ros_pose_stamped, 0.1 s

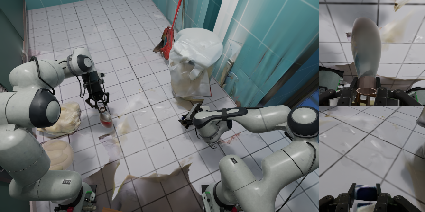R 465 -210 71, 46 58 -68, 83 -56 8, 38. L 436 284 216, -58 -27 -77, 42 -91 0, 34. Camera -122 -31 1108, 55 -2 -83, 0 -100 2
right_pose: {position: {x: 0.4650, y: -0.2097, z: 0.0708}, orientation: {x: -0.801, y: -0.445, z: -0.371, w: 0.154}}
right_gripper: {position: 0.0382}
left_pose: {position: {x: 0.4363, y: 0.2840, z: 0.2159}, orientation: {x: 0.918, y: 0.204, z: -0.333, w: 0.073}}
left_gripper: {position: 0.0340}

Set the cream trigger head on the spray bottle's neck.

right_pose: {position: {x: 0.4566, y: -0.2065, z: 0.0955}, orientation: {x: -0.827, y: -0.411, z: -0.343, w: 0.171}}
right_gripper: {position: 0.0000}
left_pose: {position: {x: 0.4348, y: 0.2782, z: 0.2266}, orientation: {x: 0.914, y: 0.218, z: -0.333, w: 0.079}}
left_gripper: {position: 0.0003}
